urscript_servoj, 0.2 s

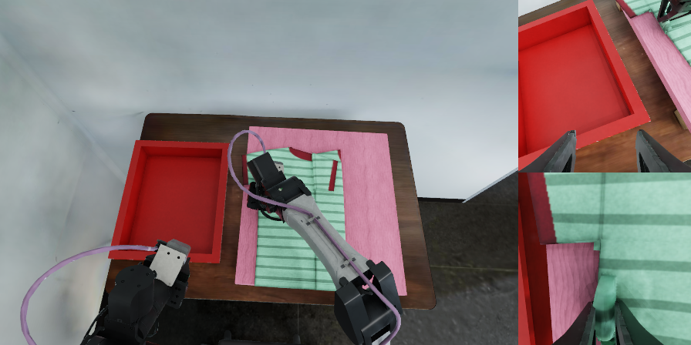R joints 34 123 106 -50 -1 37, 420 39 118, 31 22 -92, 0 -97 -23, 12. L joints -11 37 47 -51 0 10, 220 209 244, 75 -14 -65, -29 -95 -14, 39. Camera 101 24 951, 43 3 -90, 7 -100 0
servoj([0.5984, 2.1531, 1.8414, -0.8656, -0.0104, 0.6383]) # right
rq_move(221) # right
servoj([-0.1889, 0.6408, 0.8235, -0.8845, 0.0010, 0.1785]) # left
rq_move(143) # left

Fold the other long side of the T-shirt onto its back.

servoj([0.6022, 2.2449, 2.2597, -1.2885, 0.1058, 0.6106]) # right
rq_move(255) # right
rq_move(140) # left
